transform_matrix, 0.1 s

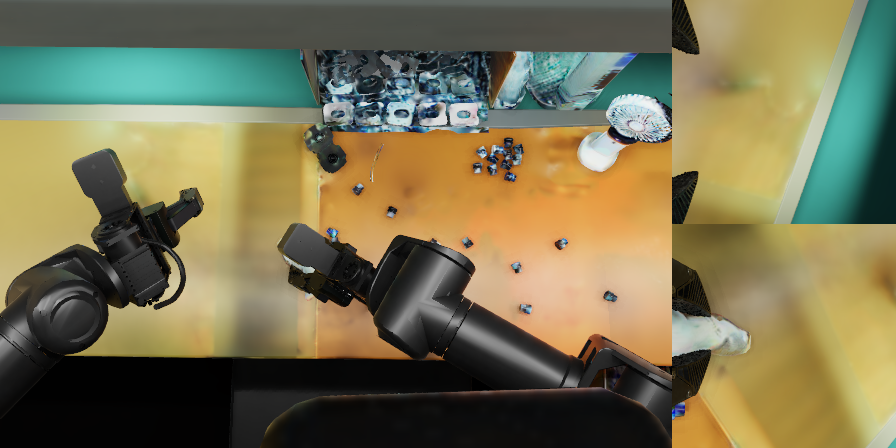R 286 102 14, 26 46 -85, 87 -50 -1, 31. L 357 329 114, 48 21 -85, 39 -92 0, 95. Camera 165 42 988, 19 0 -98, 1 -100 0
right matrix: 0.427 0.866 0.259 0.286 0.733 -0.500 0.461 0.102 0.529 -0.007 -0.848 0.014; gripper: 0.031
left matrix: 0.785 0.395 0.477 0.357 0.336 -0.919 0.207 0.329 0.520 -0.002 -0.854 0.114; gripper: 0.095

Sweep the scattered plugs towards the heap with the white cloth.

right matrix: 0.408 0.879 0.246 0.305 0.744 -0.477 0.467 0.081 0.528 -0.007 -0.849 0.017; gripper: 0.000
left matrix: 0.784 0.395 0.478 0.357 0.336 -0.919 0.207 0.329 0.521 -0.002 -0.854 0.114
